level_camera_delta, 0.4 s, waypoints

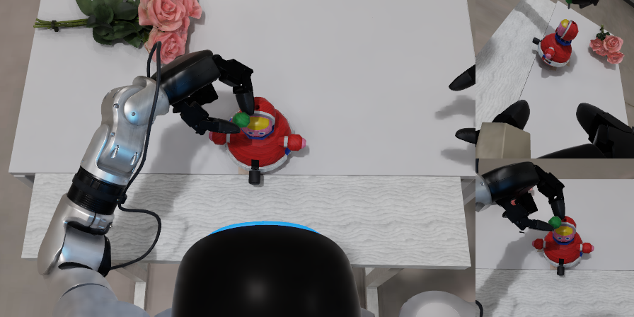R 249 643 304, -83 55 12, -15 -43 89, 49, tips -12 47 129, -16 105 126, -48 36 55. L -36 649 300, 70 53 -47, 59 -8 80, 18, tips 17 72 123, 17 96 127, 51 47 52. Camera 845, -6 93 35, 100 6 0

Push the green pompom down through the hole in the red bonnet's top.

R500500500500500500506t500501500i500499500 L512487525478494474482i500500500m500500500
